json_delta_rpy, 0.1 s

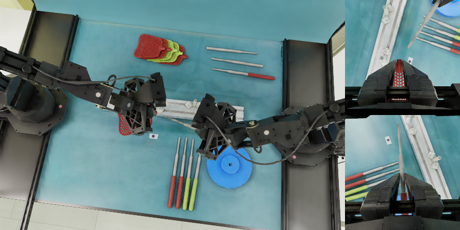R -54 -95 168, 20 53 -82, 95 -33 1, 8. L -16 43 167, 14 -49 -86, -96 -29 1, 8. Camera -239 -27 897, 29 2 -96, 11 -99 1

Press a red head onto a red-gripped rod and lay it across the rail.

{"right": {"position": {"x": 0.5, "y": 0.5, "z": 0.2}, "grip": 0.00}, "left": {"position": {"x": -0.5, "y": -0.8, "z": -0.4}, "grip": 0.00}}
